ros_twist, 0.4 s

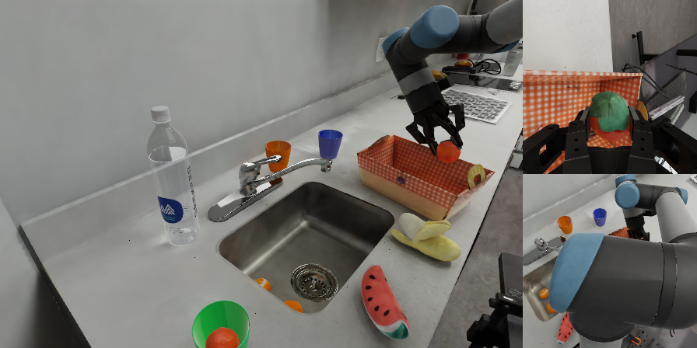R 377 -340 137, -63 11 -77, -77 5 64, 38. Camera 250 454 457, 59 -62 -51, -73 -68 -1

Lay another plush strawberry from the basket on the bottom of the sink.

twist: {linear: {x: 0.006, y: 0.003, z: 0.010}, angular: {x: 0.00, y: -0.01, z: 0.00}}
gripper: {position: 0.000}
